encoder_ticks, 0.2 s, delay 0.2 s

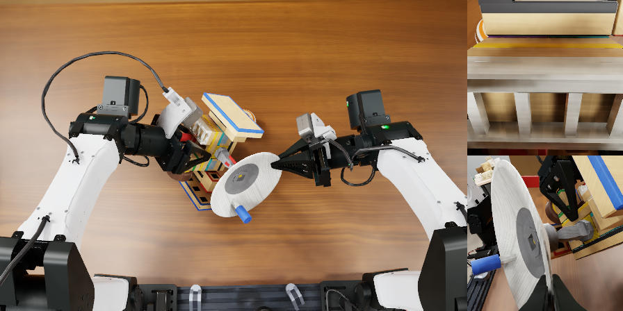R joints 6 89 53 -44 -76 -63, 246 -54 194, -8 97 -23, 95 1 -30, 4. L joints -4 89 60 -45 45 35, 296 100 152, 12 -73 -67, -77 -50 40, 63. Camera 33 30 903, 31 0 -95, -2 -100 0
2117,3063,2655,1549,1182,1332,4,1999,3057,2734,1531,2559,2446,63

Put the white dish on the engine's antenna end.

2130,3103,2670,1629,1208,1411,0,1999,3057,2734,1531,2559,2446,53
